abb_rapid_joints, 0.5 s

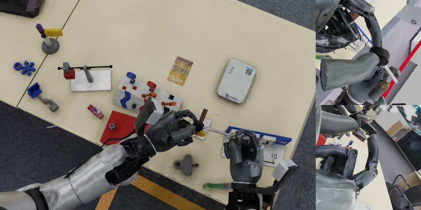R joints -8 1 27 -90 -34 1 -5, 398 -72 259, -5 82 57, 99 -2 12, 19, tips -42 151 33, -11 169 84, -19 121 31, -40 123 35, -59 115 34. L joints -8 -1 -36 -92 42 11 1, 390 27 250, 18 -90 41, -91 0 41, 8, tips 45 -121 79, 40 -140 115, 16 -111 61, -1 -116 67, -23 -112 66. Camera 140 -5 1228, 25 13 -96, 47 -88 0
T_ROB_R: MoveAbsJ [-7.5,0.9,26.7,-89.6,-34.3,0.6,-5.0], vmax, fine, tool0;
T_ROB_R: g_MoveTo 18.6;
T_ROB_R: Set_thumb [-42.3,151.1,33.5];
T_ROB_R: Set_index [-11.3,168.7,83.8];
T_ROB_R: Set_middle [-19.3,120.6,30.7];
T_ROB_R: Set_ring [-39.8,123.4,35.3];
T_ROB_R: Set_little [-58.9,115.4,34.4];
T_ROB_L: MoveAbsJ [-8.2,-1.3,-36.2,-92.2,41.8,11.0,1.0], vmax, fine, tool0;
T_ROB_L: g_MoveTo 8.4;
T_ROB_L: Set_thumb [44.9,-121.3,79.5];
T_ROB_L: Set_index [39.7,-139.9,115.3];
T_ROB_L: Set_middle [16.2,-110.9,60.9];
T_ROB_L: Set_ring [-1.3,-115.7,67.3];
T_ROB_L: Set_little [-22.6,-112.4,66.1];

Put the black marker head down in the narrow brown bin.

T_ROB_R: MoveAbsJ [-9.0,1.7,30.8,-90.7,-34.7,-4.1,-4.7], vmax, fine, tool0;
T_ROB_R: g_MoveTo 14.7;
T_ROB_R: Set_thumb [-41.6,151.4,33.5];
T_ROB_R: Set_index [-11.2,168.4,83.7];
T_ROB_L: g_MoveTo 0.0;
T_ROB_L: Set_thumb [44.9,-121.2,79.8];
T_ROB_L: Set_index [39.7,-139.8,115.2];
